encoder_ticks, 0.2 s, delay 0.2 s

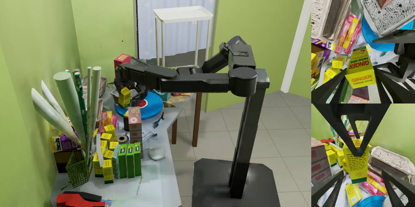R joints -43 14 39 -68 -24 18 13, 630 -10 221, 72 67 -17, 69 -69 22, 88. L joints 86 -3 -90 28 87 -25 -75, 652 35 269, 12 -17 -98, -77 -63 2, 60. Camera 230 1564 1254, 12 -82 -56, -99 -15 0
1562,2212,2489,1280,1778,2247,2192,88,3030,2019,1029,2369,3041,1758,1195,60

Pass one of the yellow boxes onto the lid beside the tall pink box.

1562,2212,2489,1280,1778,2247,2192,87,3043,2041,1002,2346,3053,1709,1206,53
